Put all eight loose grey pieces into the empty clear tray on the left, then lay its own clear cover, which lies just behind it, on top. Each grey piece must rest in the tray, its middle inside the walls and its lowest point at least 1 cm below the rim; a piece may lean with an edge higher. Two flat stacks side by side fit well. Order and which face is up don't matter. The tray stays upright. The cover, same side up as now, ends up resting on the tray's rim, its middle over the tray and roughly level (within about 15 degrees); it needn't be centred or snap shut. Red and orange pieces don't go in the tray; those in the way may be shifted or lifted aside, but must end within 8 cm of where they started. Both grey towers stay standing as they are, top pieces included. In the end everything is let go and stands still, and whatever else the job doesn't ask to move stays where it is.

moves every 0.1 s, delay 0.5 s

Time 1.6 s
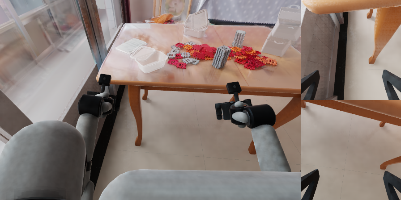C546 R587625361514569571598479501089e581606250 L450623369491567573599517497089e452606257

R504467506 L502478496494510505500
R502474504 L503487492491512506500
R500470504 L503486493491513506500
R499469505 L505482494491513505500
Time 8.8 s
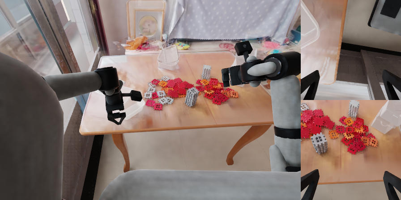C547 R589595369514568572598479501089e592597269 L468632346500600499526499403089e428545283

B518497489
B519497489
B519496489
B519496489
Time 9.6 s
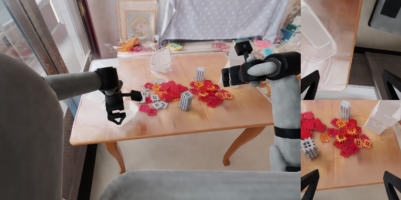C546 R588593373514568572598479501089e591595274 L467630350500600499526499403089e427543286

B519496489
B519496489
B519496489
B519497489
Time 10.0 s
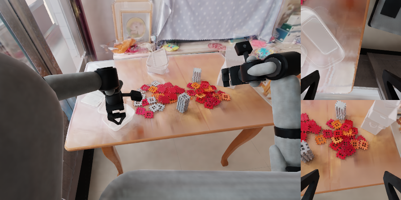C546 R583589370515568572598479500089e585590271 L462626349500600499525499403089e422539285

B519497489
B519497489
B519497489
B519496489
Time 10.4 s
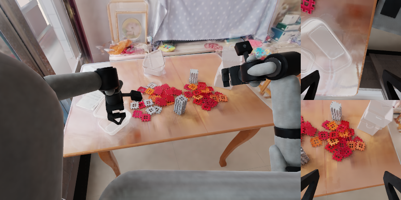C546 R587592373515568572598479500089e588594274 L466630352500600499525499403089e424543288

B519496489
B518496489
B518497489
B518497489
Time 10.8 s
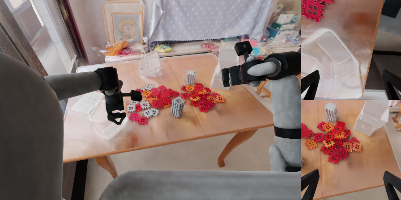C546 R586591373514568572598479501089e588593273 L465628350500600499526499403089e425541286

B519497489
B519497489
B519497489
B519497489
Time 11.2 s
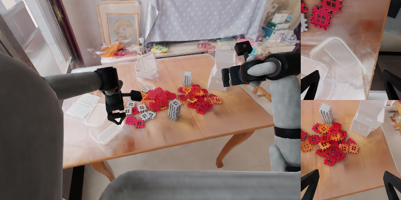C547 R587594370514568572598479500089e589596271 L466631349500600499525499403089e425544285

B519497489
B519496489
B519496489
B519496489
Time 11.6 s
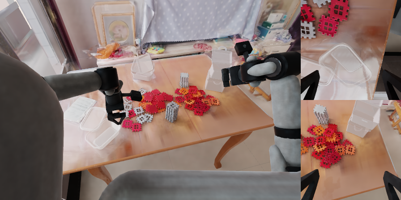C546 R586593372514568572598479501089e589595272 L465630349500600499526499403089e425543286

B519497489
B519497489
B519497489
B519497489
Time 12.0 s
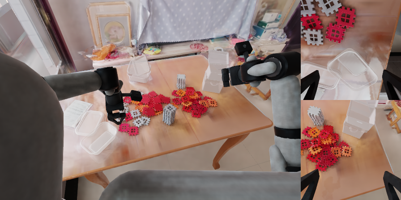C547 R589593367515568572598479500089e591595268 L468630346500600499525499403089e427543283

B519497489
B519497489
B519497489
B519497489
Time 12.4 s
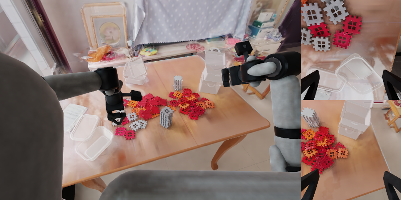C546 R587590367515568572598479500089e588592268 L466628346500600499525499403089e425541283

B519496489
B519496489
B519496489
B519497489
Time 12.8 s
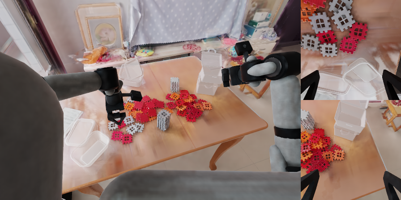C546 R588592374514568572598479501089e590594275 L467629352500600499525499403089e427542288

B519497489
B519497489
B519497489
B519497489
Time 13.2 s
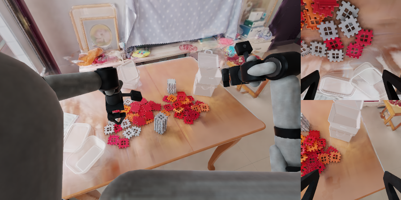C546 R584594374514568572598479501089e586596275 L464631352500600499525499403089e423544289

B519497489
B519497489
B519497489
B518497489
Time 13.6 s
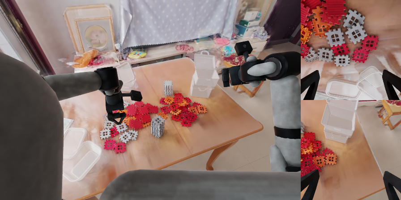C546 R588593373515568572598479500089e590595274 L467630352500600499525499403089e426543289

B518497489
B519497489
B519497489
B519497489
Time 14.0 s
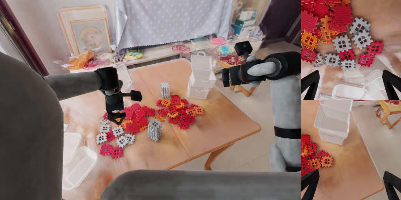C547 R588594372513568572598479502089e591595273 L467631348500600499527499404089e428544284

B519497489
B519497489
B519497489
B519496489
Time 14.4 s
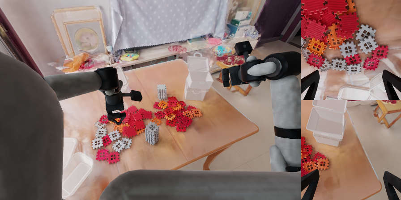C546 R587592372515568572598479500089e589594273 L466629352500600499525499403089e425542288

B519496489
B519497489
B519497489
B519497489
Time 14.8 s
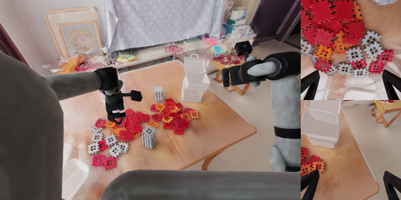C546 R587597373515568572598479500089e588599274 L466634352500600499525499403089e425547288

B519497489
B519497489
B519497489
B519497489
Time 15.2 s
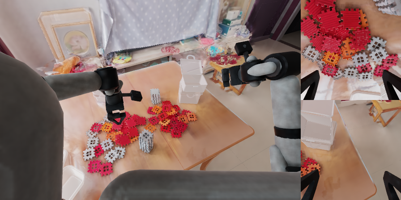C546 R587594371515568572598479500089e589596272 L466631350500600499525499403089e425544286

B519497489
B514498493
B509499496
hold
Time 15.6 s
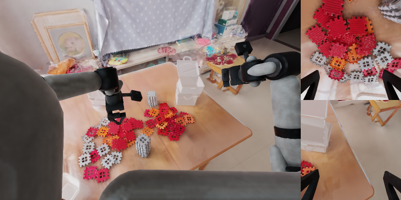C547 R586598374515568572598479500089e587600274 L465635353500600499525499403089e424548289

hold
hold
hold
L493503496500508500478
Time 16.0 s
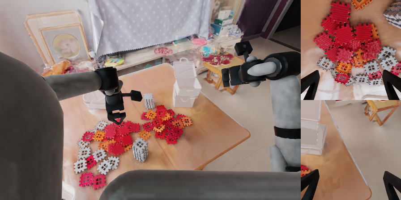C546 R586592372515568572598479500089e588594273 L465629352500600499524499403089e424542288

L486506492500516500478
L478508487500519501490
L478506489500518501500
L480505490500518500500
L482506490500519500500
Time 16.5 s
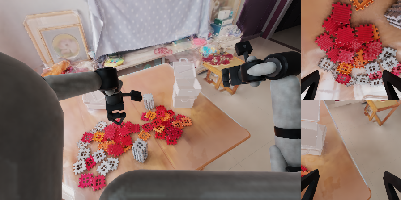C546 R586592372515568572598479500089e588594273 L466629352501600499519499402078e423541287

L478507489500518501500
L478508488500518501500
L480509488500518501500
L481511487499518500500
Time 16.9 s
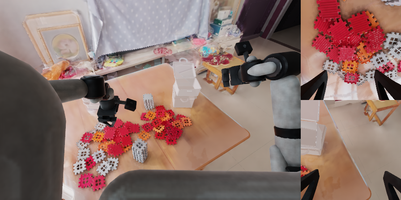C546 R586592372515568572598479500089e588594273 L459632347502600499491499400066e419537282

L481510487499518500500
L480509488500518500500
L481509489500518500500
L482509489500518500500
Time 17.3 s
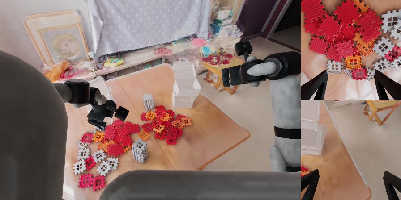C546 R586592372515568572598479500089e587594273 L452634345501600500467500406066e417534278

L483508490500518500500
L482507490500519500500
L482508490500519500500
L482508490500518499500
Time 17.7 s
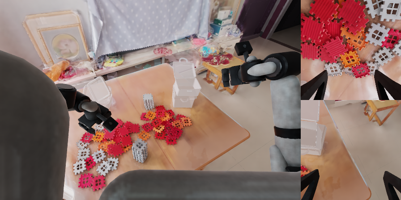C546 R586592372515568572598479500089e587594273 L444639340500600499439499421066e415534275

L484508490500518499500
L484508489500518500500
L485509489500519499500
L485509490500519499500
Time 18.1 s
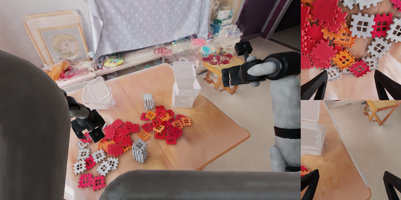C546 R586592372515568572598479500089e587594273 L437642336500600499419499441066e415534274

L487511491500517500500
L492512492499516499500
L498509495499510498500
L501508498500503499500
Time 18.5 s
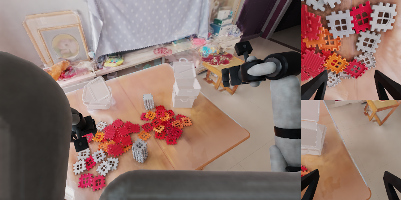C546 R586592372515568572598479500089e587594273 L430645333500600500407500462066e415536274

L502509499
L502510499
L501509499
L502507501
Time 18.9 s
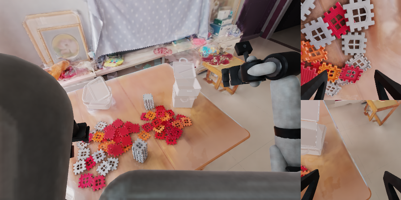C546 R586592372515568572598479500089e587594273 L424650330499600500401499486066e415538275

L501507501
L502507500
L502506500
L502503501
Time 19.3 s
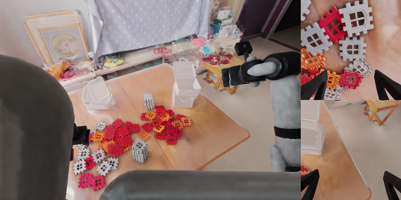C546 R586592372515568572598479500089e587594273 L424653328499600499401499487066e415541275

L502501502
L502500502
L502500501
L502500501
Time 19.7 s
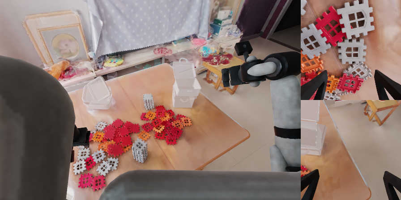C546 R586592372515568572598479500089e587594273 L423655328499600499401499487066e415542276

hold
hold
hold
hold
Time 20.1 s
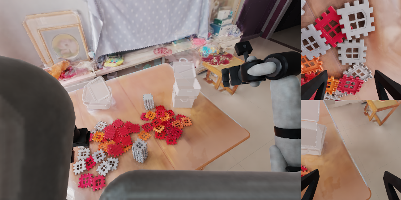C546 R586592372515568572598479500089e587594273 L423656328499600499401499487066e416543276

hold
L499509498
L498519496
L499524494
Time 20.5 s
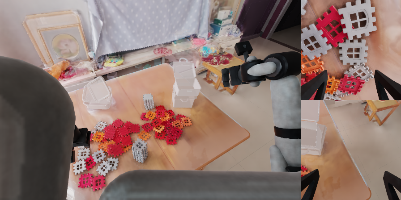C546 R586592372515568572598479500089e587594273 L424656329500600499401500487066e416543276

L502522495
L502516500
L502512501
L501509500
L501507499
L501503500500501499479
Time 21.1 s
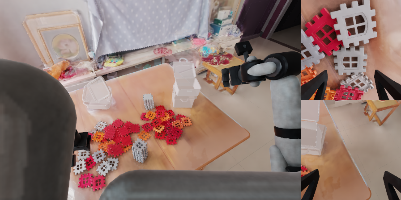C546 R586592372515568572598479500089e587594273 L422664327499600499401499486066e417548277

L501500500500500499479
L500499500499500500490
L500499499499500501494
L500499500500500500494
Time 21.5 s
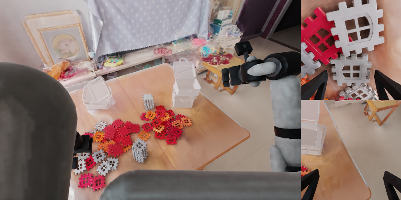C546 R586592372515568572598479500089e587594273 L422669327500600499401500487066e418552278

L501499499500500500494
L500491499499500500504
L500483499
L499475494500496501500
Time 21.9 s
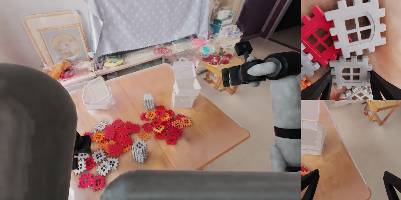C546 R586592372515568572598479500089e587594273 L422669328500600500401500487052e418552278

L494472489501492501500
L490474479501486501500
L488477472500482502500
L490478468499481502500
L490478469500480502500
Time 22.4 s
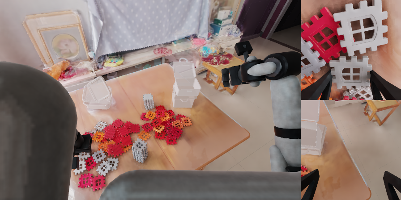C546 R586592372515568572598479500089e587594273 L425665327502600498401501485052e417548276

L490479470501480501500
L490480469500480501500
L490486467499480502500
L491491467500480502500
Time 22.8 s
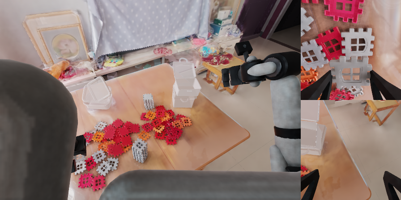C546 R586591372514568572598479501089e589593273 L424656314502600498408501461052e414536266

L492495464500481501500
L493496465500482500500
L496498478500489500500
L497498482500490500500
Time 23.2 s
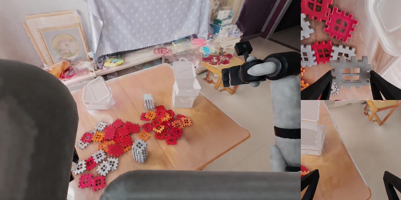C546 R586591372514568572598479501089e589593273 L421650303502600499421501439052e412527258

L498498483501489500500
L499498478499490500500
L497499481499491500500
L499501490500494500500
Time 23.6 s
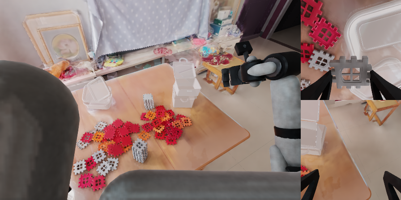C546 R586591372514568572598479501089e589593273 L418648289500600499440499420052e413520252

L500504491500496500500
L501505492500496500500
L500505492500496500500
L500504493500497500500
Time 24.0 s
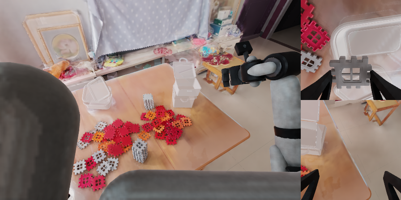C546 R586591372514568572598479501089e589593273 L418648283501600499451500413052e413518250

L501505493500497499500
L501504495
L500502496
L500500497
